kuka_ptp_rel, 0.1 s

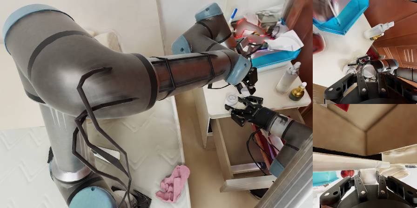R joints 70 -41 134 -204 -14 291, 525 -25 23, 41 88 -23, -91 42 0, 51. L joints 63 -64 99 -127 -128 -183, 530 -62 115, -26 -57 -78, -33 -71 62, 42. Camera 66 5 752, 43 31 -85, 35 -92 -16

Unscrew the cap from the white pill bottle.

R: GRIP(11.7)
L: GRIP(2.1)
